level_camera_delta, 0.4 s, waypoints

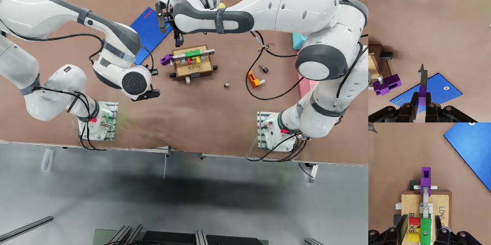R -30 773 575, -9 100 -2, -19 0 98, 41. L -185 789 415, -11 85 52, -98 0 -20, 12. Camera 1035, 0 98 22, 100 0 0

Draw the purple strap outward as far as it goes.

R471539495501500497510 L500500500500500500488
